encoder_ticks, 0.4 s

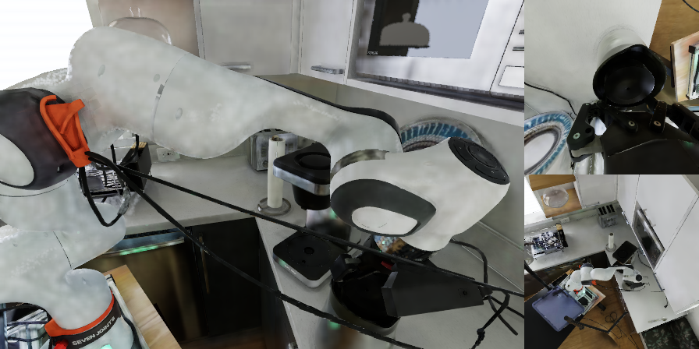R joints -81 20 32 -97 11 105 -110, 422 -433 174, 16 33 -93, -82 56 6, 86. Camera 26 -571 601, 61 66 -44, 72 -69 -2
1123,2271,2408,939,2173,3245,793,86

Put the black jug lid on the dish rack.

1105,2222,2416,918,2217,3244,764,47
